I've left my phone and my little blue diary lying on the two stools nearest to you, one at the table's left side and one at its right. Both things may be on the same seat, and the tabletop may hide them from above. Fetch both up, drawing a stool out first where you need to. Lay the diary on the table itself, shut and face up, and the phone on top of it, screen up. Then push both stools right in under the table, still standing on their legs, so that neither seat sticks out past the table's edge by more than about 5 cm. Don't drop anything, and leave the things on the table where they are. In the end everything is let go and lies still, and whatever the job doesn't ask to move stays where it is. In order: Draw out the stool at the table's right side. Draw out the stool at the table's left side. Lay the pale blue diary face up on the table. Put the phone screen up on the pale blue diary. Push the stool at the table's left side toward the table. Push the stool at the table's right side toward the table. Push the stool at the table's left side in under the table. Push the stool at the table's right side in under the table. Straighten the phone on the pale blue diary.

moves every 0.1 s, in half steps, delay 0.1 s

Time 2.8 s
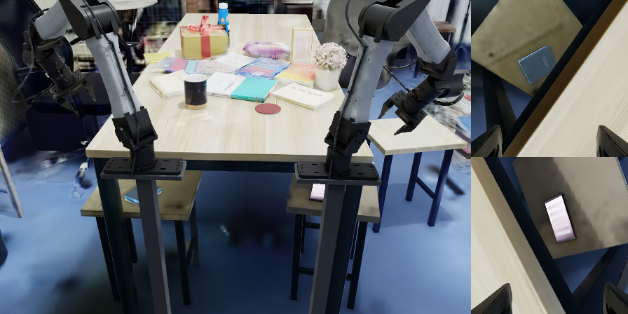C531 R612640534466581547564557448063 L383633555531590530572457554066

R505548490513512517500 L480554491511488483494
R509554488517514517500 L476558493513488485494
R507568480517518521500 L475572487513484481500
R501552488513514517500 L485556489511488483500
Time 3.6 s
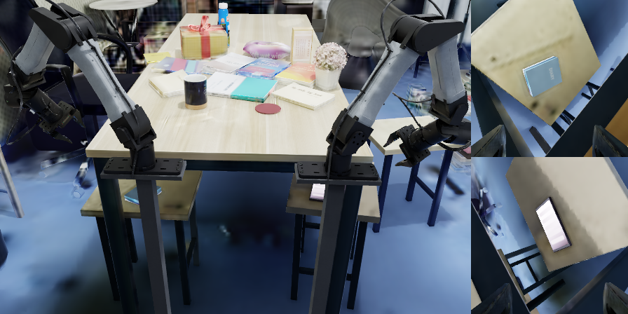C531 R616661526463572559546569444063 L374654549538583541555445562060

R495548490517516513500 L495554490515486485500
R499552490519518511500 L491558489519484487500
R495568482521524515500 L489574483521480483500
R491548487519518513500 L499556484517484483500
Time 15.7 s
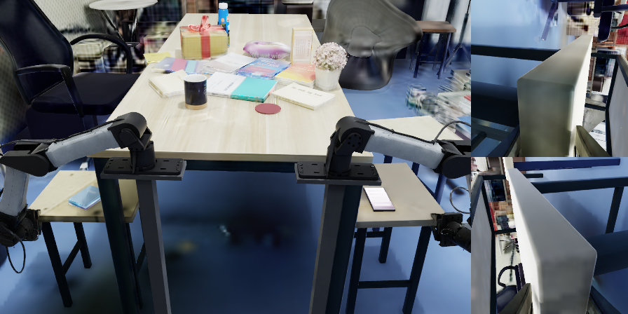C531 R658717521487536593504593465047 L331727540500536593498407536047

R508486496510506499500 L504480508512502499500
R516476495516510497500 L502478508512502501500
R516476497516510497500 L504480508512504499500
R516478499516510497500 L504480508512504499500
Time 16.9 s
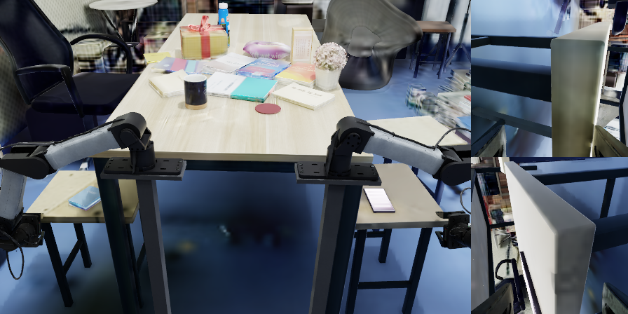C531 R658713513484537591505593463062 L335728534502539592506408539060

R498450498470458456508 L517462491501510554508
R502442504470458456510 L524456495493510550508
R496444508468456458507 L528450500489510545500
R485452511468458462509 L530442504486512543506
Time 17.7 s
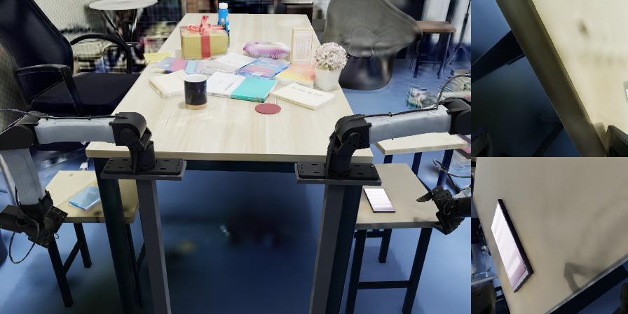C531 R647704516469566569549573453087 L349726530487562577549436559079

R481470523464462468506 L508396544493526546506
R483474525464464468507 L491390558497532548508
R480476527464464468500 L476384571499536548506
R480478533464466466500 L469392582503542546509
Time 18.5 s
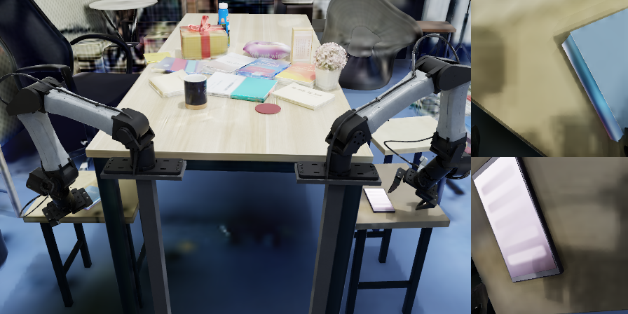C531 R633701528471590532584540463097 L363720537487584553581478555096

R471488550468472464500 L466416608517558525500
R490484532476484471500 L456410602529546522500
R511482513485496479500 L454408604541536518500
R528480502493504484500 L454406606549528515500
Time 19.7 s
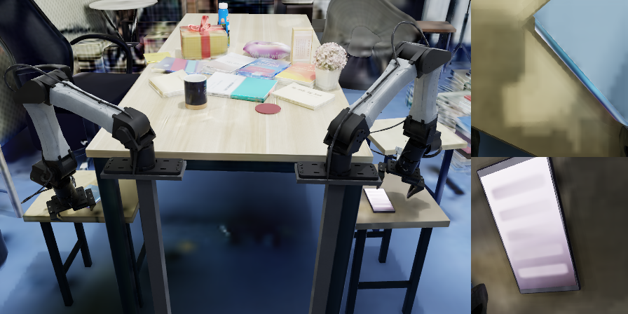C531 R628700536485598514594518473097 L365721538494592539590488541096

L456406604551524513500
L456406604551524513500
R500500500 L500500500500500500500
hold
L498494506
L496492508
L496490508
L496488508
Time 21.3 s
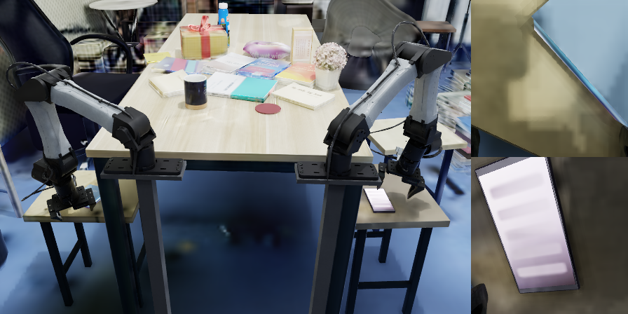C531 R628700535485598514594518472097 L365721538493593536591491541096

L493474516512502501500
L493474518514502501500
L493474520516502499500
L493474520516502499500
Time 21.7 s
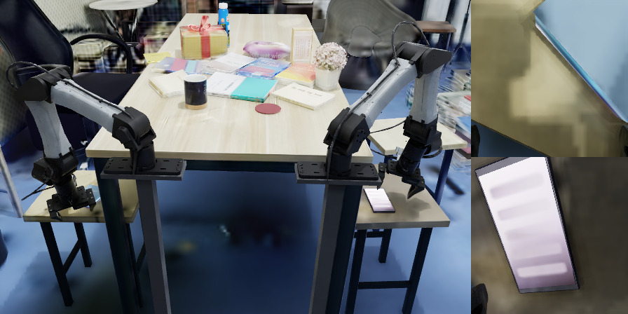C531 R628700535485598514594518472097 L365721537493594534591492542096

R496500506498496496500 L491466522518502499500
R493502510496492494500 L489458523518502501500
R483504519489482487500 L480436527524504501500
R472506526483474481500 L474414537530506504500
R466508530479468477500 L465386548534512504500
R470506526477468475500 L454362564536516508500
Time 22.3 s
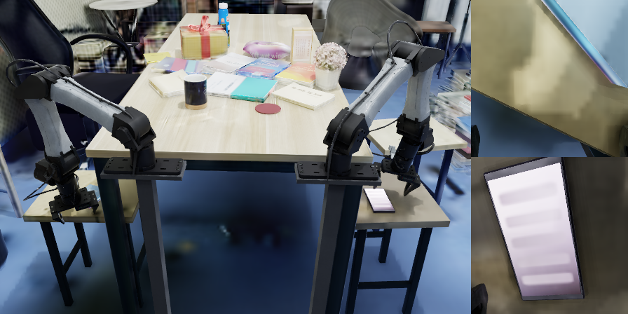C531 R625701539489599510597512481097 L369720532496596527591492542096

R487504511483478479500 L440372575541514512500
R498502500487488485500 L446398575543510512500
R500502496489490487500 L472410579534522506500
R498502500489490487500 L485402585526534503500
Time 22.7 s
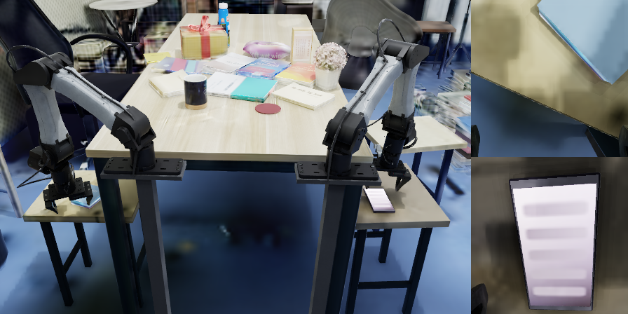C531 R622702543496600503600504492097 L366710533495596526593495537096

R496502502491490489500 L472396603524544509500
R496500502492492492500 L456406606533534514500
R500500498494496494500 L454416608533534514500
R502500496496498494500 L468424606528538508500
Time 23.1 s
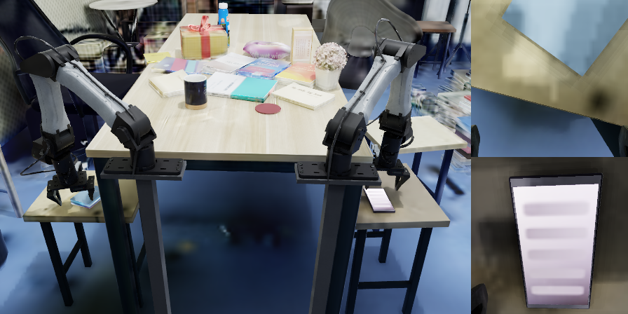C531 R621702543499600500600501495097 L368706536500598518598497521096

R500500498496498494500 L470426614524544509500
R500500496496498496500 L467426630525548511500
L469430628526548509500
L473436623524544507500
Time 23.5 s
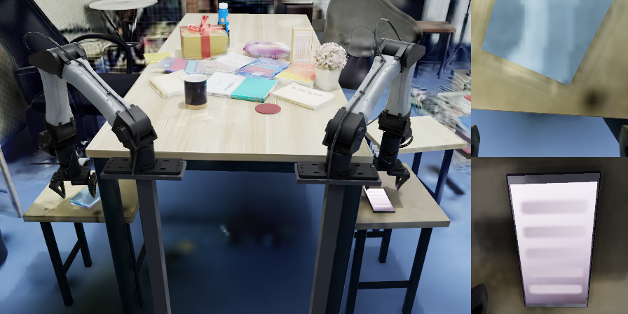C531 R622702543501600499600499495097 L369704542502600508600498498096

L475442617526540505500
L482450605528530502500
L489458596528526498500
L495466588526520493500
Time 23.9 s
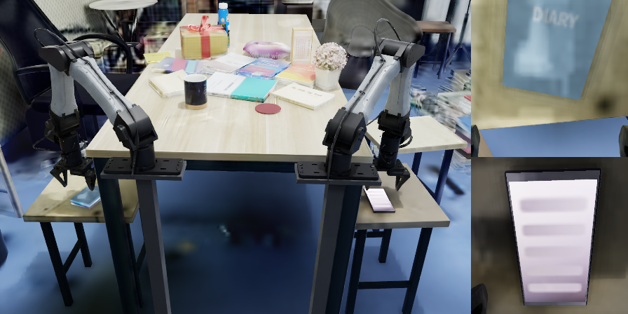C531 R622702543501600498600499495097 L367701549498600501597503477096

L499470586529518492500
L501472586529516492500
L501472582531514490500
L501472584531512490500
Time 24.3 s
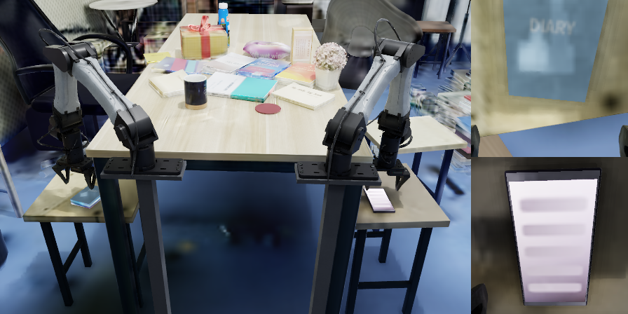C531 R622702543501600498600499495097 L367701552496600496594503467096

L501472582531512488500
L502472580533508488500
L502470576535504488500
L502470572535500486500
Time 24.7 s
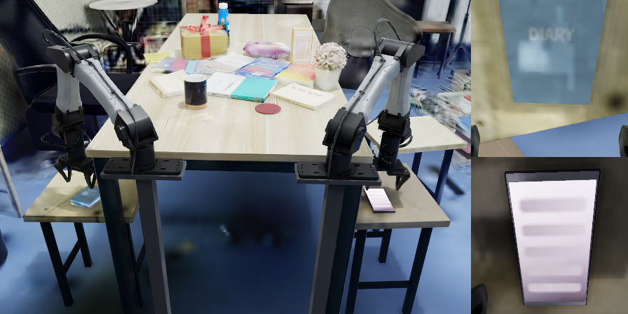C531 R622702543501600498600498495097 L367701554495600493592502461096

L502470570537500486500
L502470572537498486500
L504470570537498484500
L506472568535498484500
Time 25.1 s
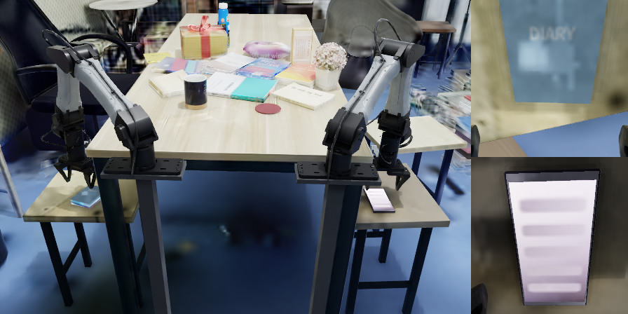C531 R622702543501600498600498495097 L366701555494600493592503460096

L513474561533498484500
L517478551529500484500
L516478543525500485500
L514480537523500487500
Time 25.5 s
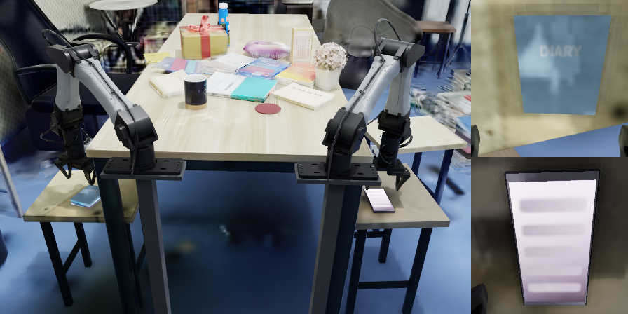C531 R622702543501600498600498495097 L366700558497600499592503460096

L512484531519500491500
L513492521513500491500
L516500509506500492500
L512504501502498494500
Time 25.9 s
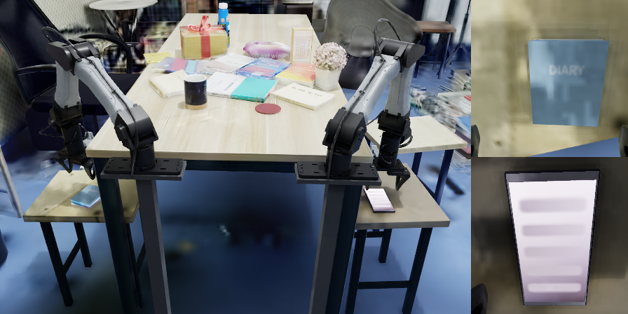C531 R622702543501600498600498495097 L367697563499600507592504460096

L508504496
L506504494
L504504494
L504504492
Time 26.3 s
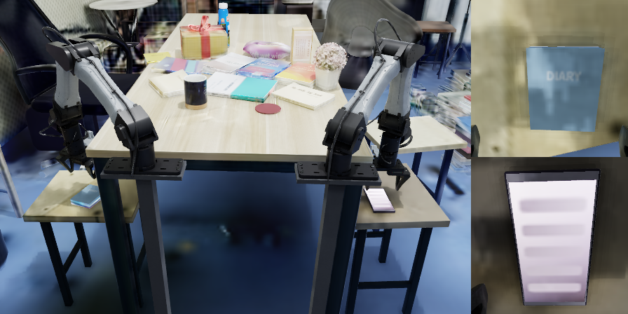C531 R622702543501600498600498495097 L367697564501600509592503461096

L504504494
L504504494
L500504496
L500502496
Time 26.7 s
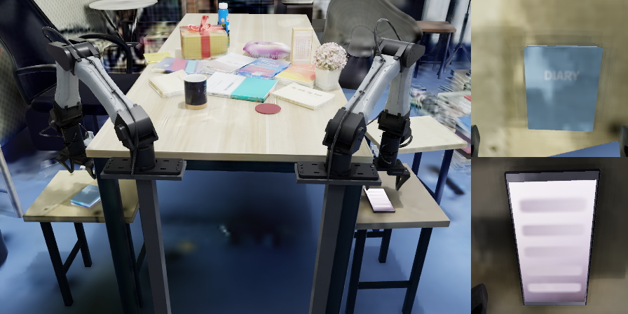C531 R622702543501600498600498495097 L368698563501600509592502461096

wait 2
R500506502 L500510496496502500500
R500512502 L502520494494502500500
R500530504500498500494 L503544490488502497500
R498548504500498500494 L505568484482502497500
R494558500498498502495 L509588480480502497500
R488562493496498504500 L513586479480502497500
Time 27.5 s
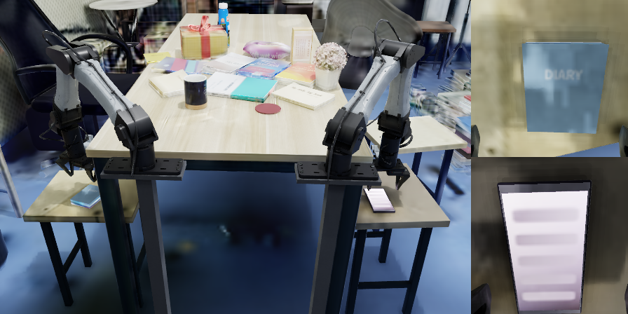C531 R623703544504600500600497496092 L367702562502600504592500461096

R490550493496498504500 L509564486486500497500
R494546498 L502552494492500500500
R496544498 L498546498
R494544496 L502546496
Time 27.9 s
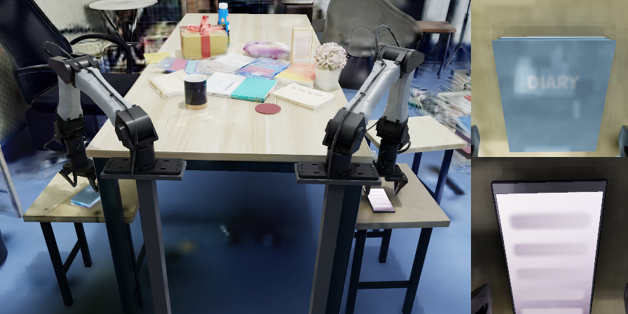C531 R623708544503600500600497496091 L368710560503600498592496461096

R492538494 L506546494
R492534496 L504542496
R494530496 L500540500
R492530496 L500538500
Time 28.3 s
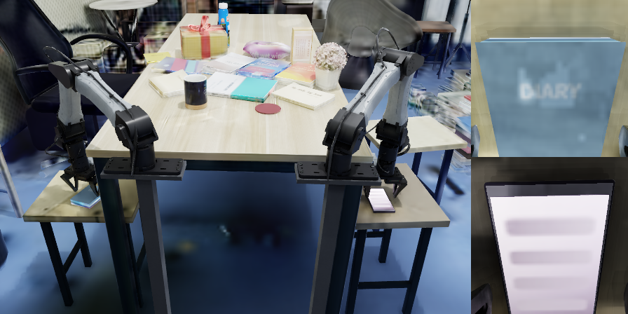C531 R622710544503600500600497496091 L369714560504600497592495461096

R492530494 L502534500
R492530494 L502534498
R492528496 L502534498
R492526496 L502532498
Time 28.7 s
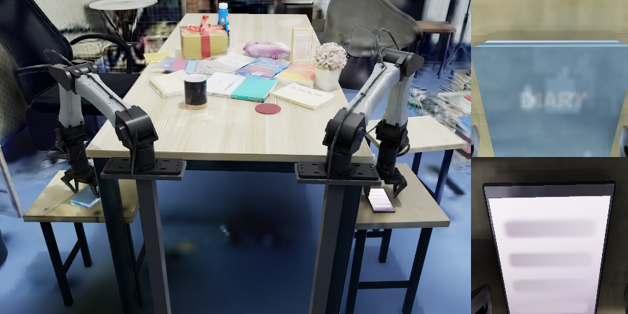C531 R622711544503600500600497496091 L369717560504600497592495461096

R492526496 L504526496
R492526496 L504522496
R492522494 L502522498
R496512496 L504522498
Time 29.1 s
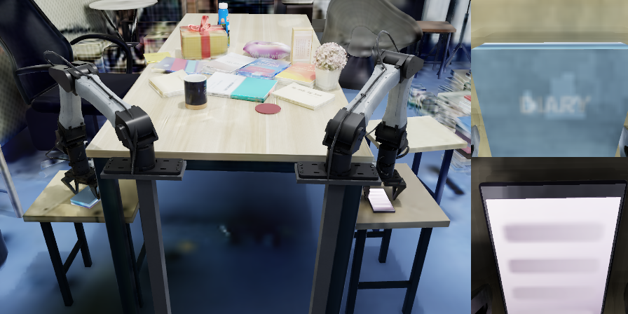C531 R622713543502600499600498496091 L369717560504600497592495461096

L504522496
L504518496
L502510498
L498504502
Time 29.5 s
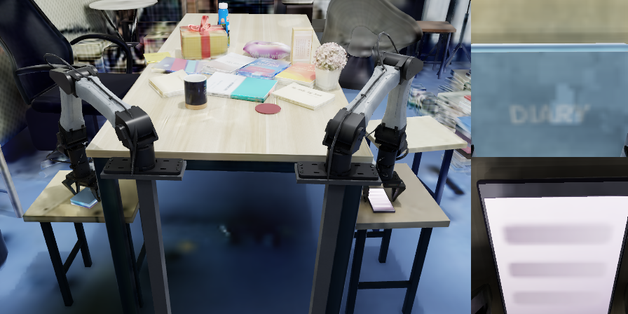C531 R622714543502600499600498497091 L369720559504600496592495461096

hold
hold
hold
hold
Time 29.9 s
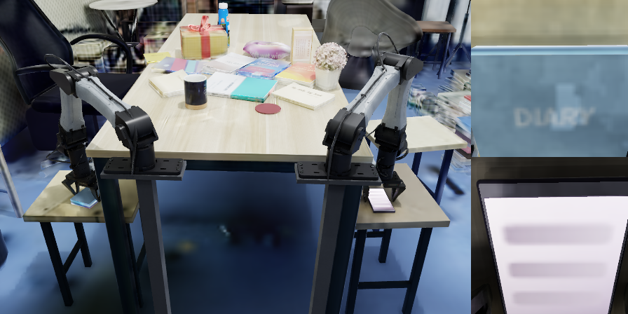C531 R622714543502600499600498497091 L369720560504600496592495461096

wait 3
R500500500500500500467 L502500500500500500469
R500502500500500500467 L500500500500500500469
R500502500500500500485 L500500500498500500485
R500502500500500500487 L500500500500500500485
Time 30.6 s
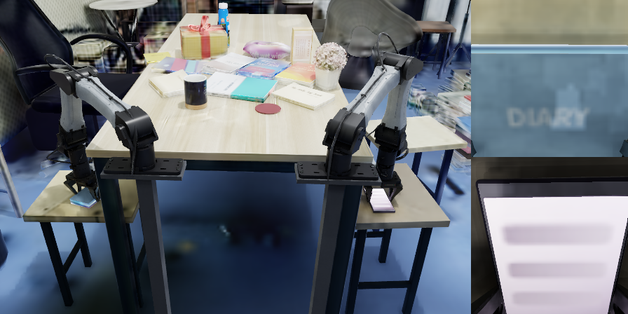C531 R622714543502600499600498497072 L369720560504600496592495461081

R500496500500500500487 L500494500500500500485
R500490500500500500487 L500488498
R502476498 L500474498
R504462500 L496460500
R508448500 L494446500
R510434503 L490432503
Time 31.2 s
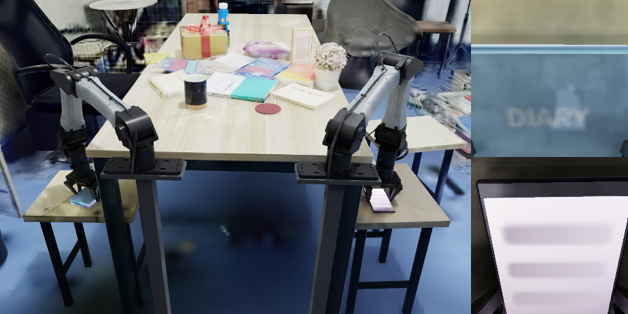C531 R621714543501600498600499497072 L370720559504600495592494461081

R515440511 L481436513
R517450515506500494490 L475446519506500506490
R511464511 L479458513504500504490
R508470504 L485464509
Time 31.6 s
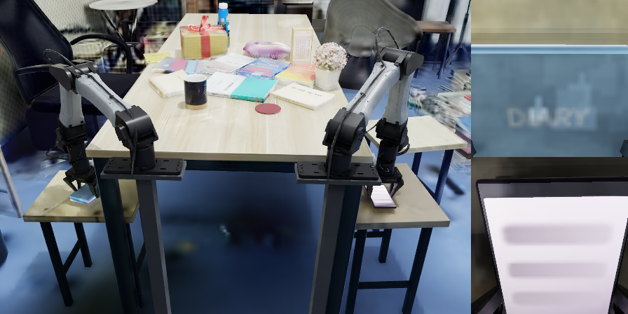C531 R621710543501600498600499498072 L370716559505600495592493461081

R508470506 L483464511
R508470506 L481466513506500504490
R510474509 L483468513506500504490
R510482507 L490478507
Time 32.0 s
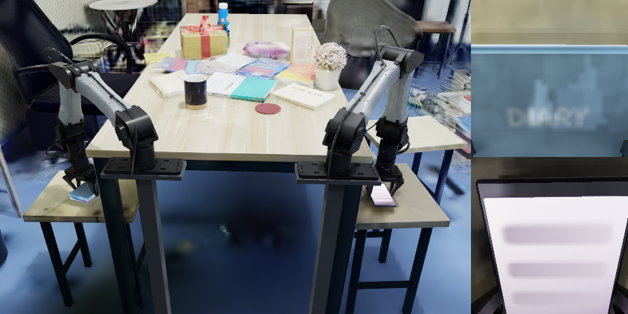C531 R622708543502600498600498498072 L369714560504600495592494461081

R504492500 L498492502
R498498496 L506502496
R498500496 L506504494
L504504496
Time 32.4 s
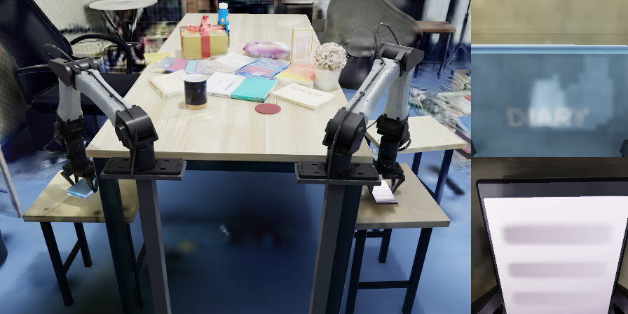C531 R622706544502600499600498498072 L368711561503600496592496461081

hold
hold
R504490500 L500486502498500502490
R504480500 L496470504
R506454502500502500490 L486428507494496506490
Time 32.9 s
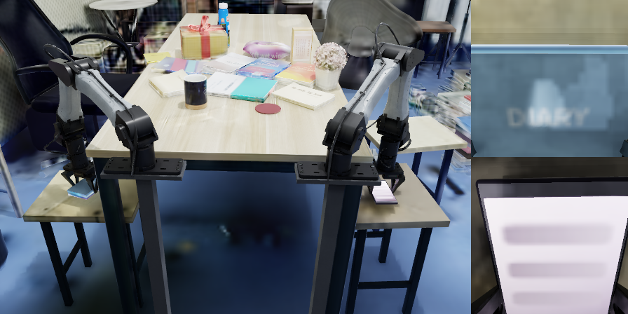C531 R622705544502600499600498497072 L369711560504600495592494461081

R508434506 L471390516493492512490
R514418509502504500490 L464364528502488508490
R515414511 L466356538508484502490
R516414507 L476358541514482493490
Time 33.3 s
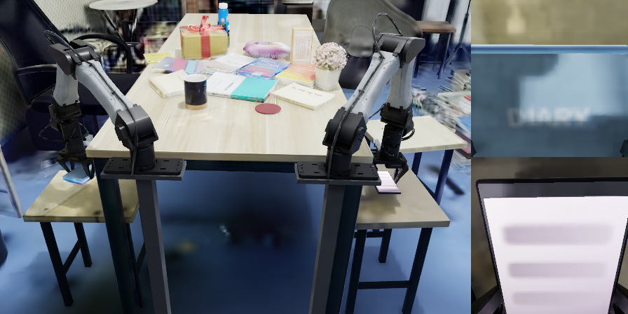C531 R623694544501600497600499497072 L367694560505599491593492463081

R514416507502504498490 L477358549523480487490
R512416507 L485354551529480484490
R513414511504504498490 L485350549531478482490
R515412513504504498490 L501350546527478483490
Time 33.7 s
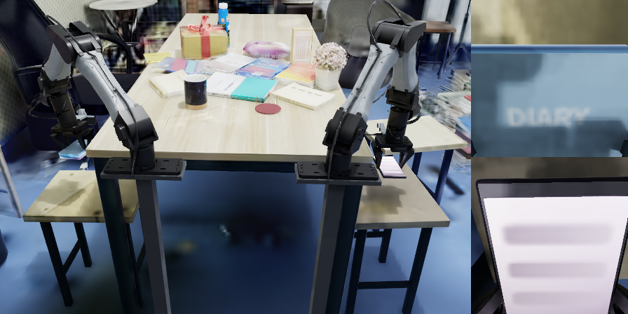C531 R624679543500600496600500496072 L367672564515599496594485468081

R519410517506506496490 L514352545523478487490
R519406523508506494490 L534358536514480495490
R517404523510506493490 L548362533506482502490
R509404523510506493490 L571376524495484514490
